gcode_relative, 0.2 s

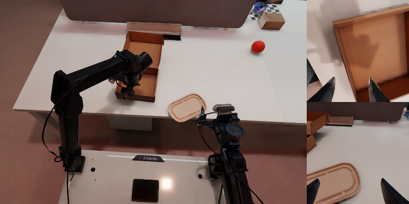R 240 -282 130, 97 11 -22, 11 -99 0, 88. L 346 91 110, 23 14 -96, 93 -31 18, 49. Camera -147 -23 828, 50 1 -86, 4 -100 2

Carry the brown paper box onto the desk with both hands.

T2 G91 G1 X0.6 Y0.6 Z-10.4 A-3.8 B5.6 C4.9 S48.1
